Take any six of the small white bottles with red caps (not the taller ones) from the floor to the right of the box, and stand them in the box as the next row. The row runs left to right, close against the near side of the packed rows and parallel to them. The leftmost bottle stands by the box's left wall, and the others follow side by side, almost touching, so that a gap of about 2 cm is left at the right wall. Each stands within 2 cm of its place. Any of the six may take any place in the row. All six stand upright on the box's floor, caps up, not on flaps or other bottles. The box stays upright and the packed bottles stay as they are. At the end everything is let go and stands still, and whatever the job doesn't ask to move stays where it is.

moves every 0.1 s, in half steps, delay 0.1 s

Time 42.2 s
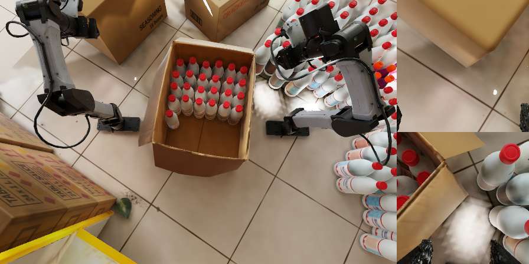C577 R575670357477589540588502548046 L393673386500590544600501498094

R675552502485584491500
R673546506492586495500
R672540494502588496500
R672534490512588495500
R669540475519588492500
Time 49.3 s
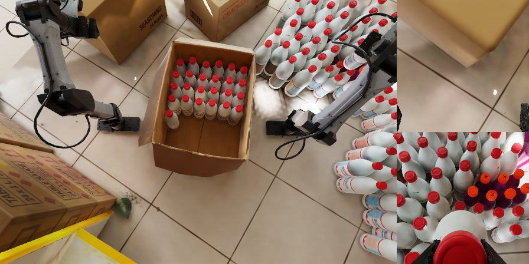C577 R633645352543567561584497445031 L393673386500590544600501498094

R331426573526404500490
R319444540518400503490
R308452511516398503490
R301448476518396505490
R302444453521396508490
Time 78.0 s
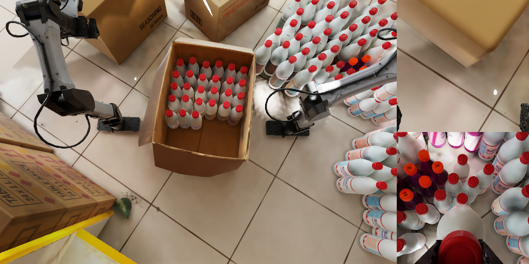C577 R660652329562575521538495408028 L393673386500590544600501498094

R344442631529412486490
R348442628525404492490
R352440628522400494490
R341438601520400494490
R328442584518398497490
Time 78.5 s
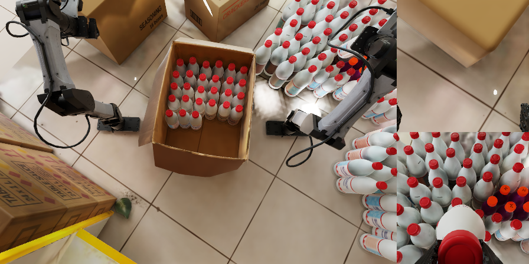C577 R625641355533564569590500457028 L393673386500590544600501498094

R313444545522396500490
R304438509526396502490
R305434467531394508490
R309424439535394515490
R315442416527394518490
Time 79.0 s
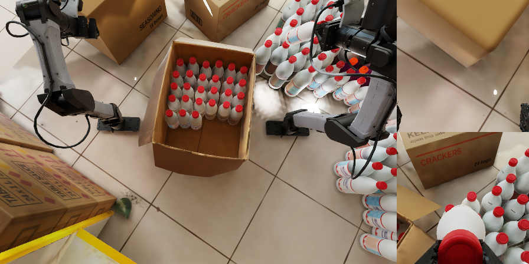C577 R585636359472560575594500535028 L393673386500590544600501498094

R314460402520392519490
R319482390509398517490
R316496382503404514490
R327510367499412512490
R335524361495422510490
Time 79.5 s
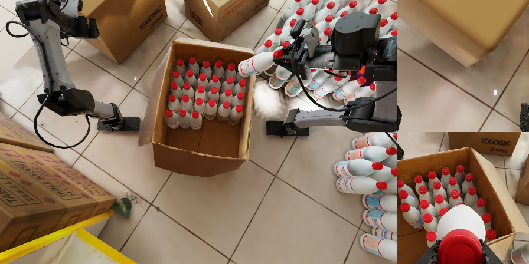C577 R551638333426558534542500591028 L393673386500590544600501498094

R347556368492438501490
R358578373489450493490
R366610398491466483490
R375632416494476476490
R381652463498490472490
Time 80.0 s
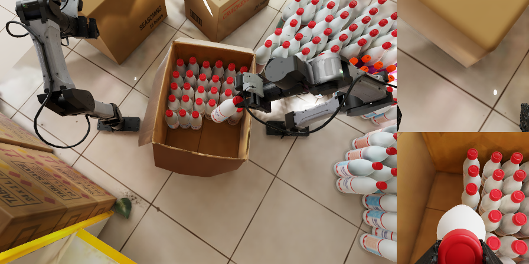C577 R526662308432574500502502600028 L393673386500590544600501498094

R384668499502500470490
R394652532504506480490
R404632552507506487490
R422586550508504499490
R431556538506500506490
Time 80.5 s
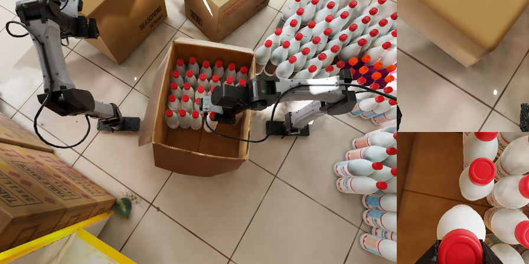C577 R511697310455589502503500600028 L393673386500590544600501498094

R455524516505496510490
R470508502503496512490
R486506499500498506490
R498512498498500500490
R496506498
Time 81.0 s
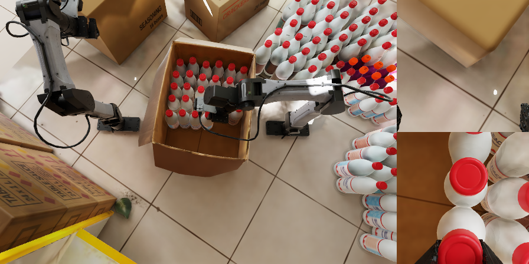C577 R508704313458591503503498600028 L393673386500590544600501498094

R496504498
R494500498
R492500499
R492498501
R492500501
R492500501
R492500501
R492500501
R492500501
R494500498
R494500498
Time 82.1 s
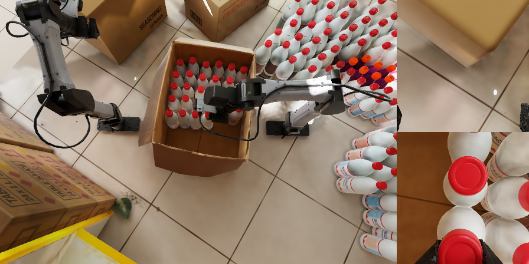C577 R509705313458591503504498600028 L393673386500590544600501498094

R494500498
R494500498
R494500498
R496500498
R496500498
R496500498
R496500498
R496500498
R496500498
R496500498
R496500498
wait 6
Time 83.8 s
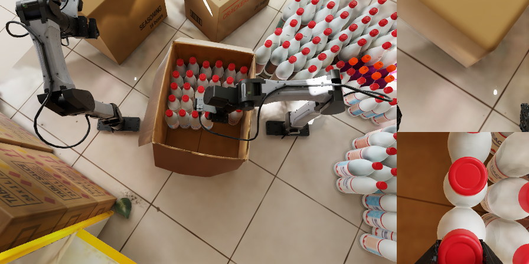C577 R508705313458591503504498600028 L393673386500590544600501498094

hold
R486508501
R474518502
R474518502500500502506
R476510502
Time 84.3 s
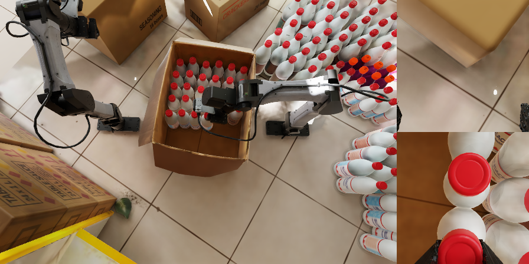C577 R508707313460591502503499600028 L393673386500590544600501498094

R500512502502500496519
R520524500501500486519
R540490497499504484512
R565458491494510480500
R586430493492516479500
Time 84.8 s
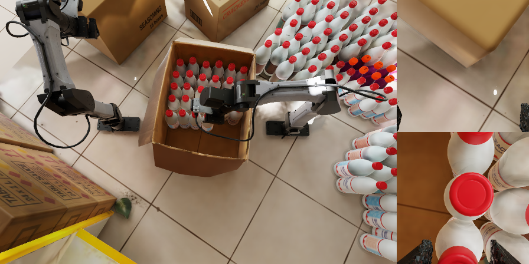C577 R505707313457590502504499600046 L393673386500590544600501498094

R602412500492520479500
R640398519492526479500
R667390537492530477500
R687398561494536474500
R694408573494540472500
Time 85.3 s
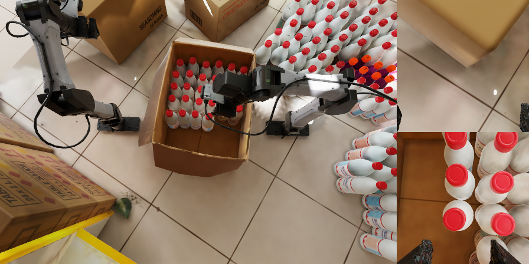C577 R515685317454588504517504599046 L393673386500590544600501498094

R696438575494544472500
R696460571494546472500
R694494569492550471500
R688516567492554473500
R687530561492558475500
